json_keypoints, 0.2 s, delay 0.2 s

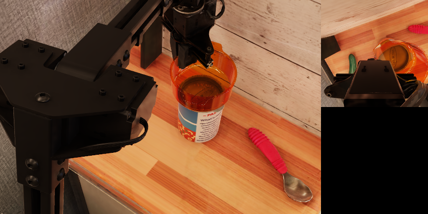R 360 105 119, 1 -2 -100, -30 -95 1, 4. Camera 0 -131 611, 46 35 -82, 61 -79 0
{"arm": {"points": [358.2, 106.8, 239.0, 363.4, 116.2, 118.9, 356.2, 93.2, 119.2]}}

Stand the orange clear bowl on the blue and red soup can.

{"arm": {"points": [359.9, 104.5, 230.8, 362.5, 110.8, 110.5, 356.5, 91.7, 111.1]}}
